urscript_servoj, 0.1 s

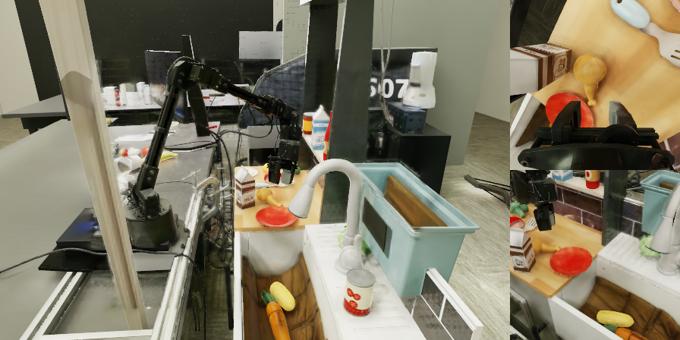R joints 32 24 1 -7 80 87, 288 162 206, -16 -25 -95, 77 57 -28, 33. Camera 189 -618 543, 4 93 -37, 100 -5 -2
servoj([0.5669, 0.4274, 0.0219, -0.1231, 1.4034, 1.5249])
rq_move(88)

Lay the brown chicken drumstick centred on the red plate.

servoj([0.5628, 0.4302, 0.0547, -0.1177, 1.3937, 1.5193])
rq_move(90)
